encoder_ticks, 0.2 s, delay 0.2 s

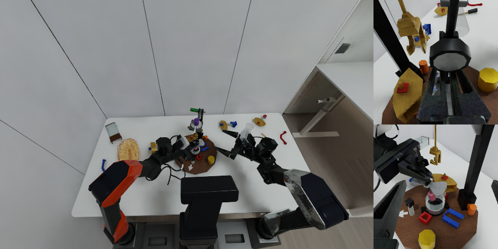R joints 16 86 -30 -58 43 -2, 308 -131 221, 52 85 -1, 85 -52 2, 91. L joints -41 107 -50 -47 -19 16, 331 -24 162, 47 -86 -17, -88 -44 -18, 5. Camera -75 21 831, 62 0 -79, -3 -100 -2
2225,3030,1708,1393,2540,2026,91,1582,3267,1483,1509,1827,2230,5

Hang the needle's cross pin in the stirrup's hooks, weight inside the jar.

2225,3030,1708,1393,2540,2026,91,1594,3313,1540,1385,1806,2228,0
